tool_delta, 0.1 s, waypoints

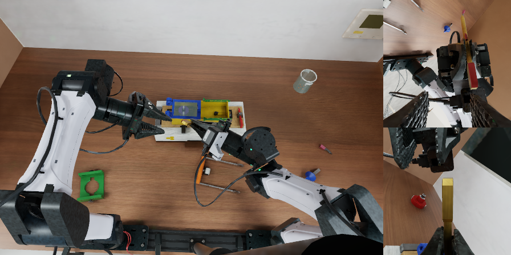R 20 584 307, -88 -9 47, 42 -62 66, 6. L -60 551 286, 87 49 -3, 41 -71 57, 34. Camera 836, 2 89 45, 100 -2 0

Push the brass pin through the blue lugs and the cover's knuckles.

R506492499506505496494 L491514505499497488501
